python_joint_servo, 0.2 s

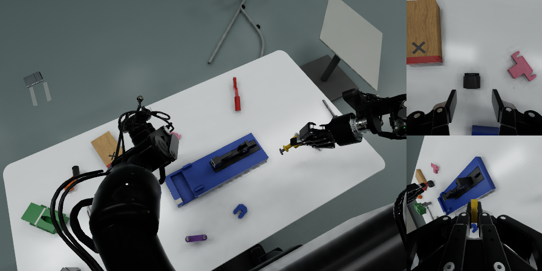R joints 35 -75 27 117 -22 14 -19, 308 -216 150, 39 54 -75, -41 -63 -66, 10. L joints -97 1 55 -53 -5 -23 24, 501 166 68, 33 3 -94, 12 -99 1, 54. Camera 136 167 847, 40 -20 -89, -45 -89 0
right.servo_j([0.611, -1.311, 0.469, 2.043, -0.381, 0.250, -0.325])
right.gripper.move(0.010)
left.servo_j([-1.690, 0.025, 0.956, -0.930, -0.091, -0.394, 0.417])
left.gripper.move(0.054)

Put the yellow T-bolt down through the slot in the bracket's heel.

right.servo_j([0.664, -1.275, 0.483, 2.001, -0.494, 0.349, -0.355])
right.gripper.move(0.000)
left.servo_j([-1.665, 0.008, 0.968, -0.894, -0.076, -0.405, 0.412])
